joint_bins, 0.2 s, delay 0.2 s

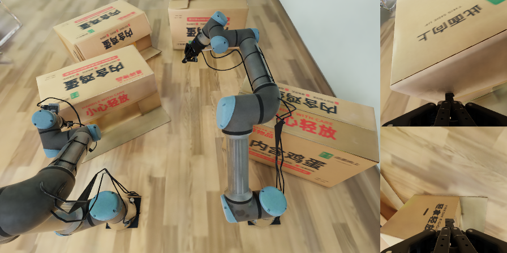R joints 95 -50 44 -92 -55 -106, 762 11 342, 7 59 -81, -90 -31 -30, 0. L joints 106 -99 132 -158 -76 -165, 415 678 222, 46 39 -80, 19 -92 -34, 0. Camera -182 -19 1060, 56 1 -83, -2 -100 -2

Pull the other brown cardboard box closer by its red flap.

128 128 128 128 128 128 0 127 124 127 133 129 127 0
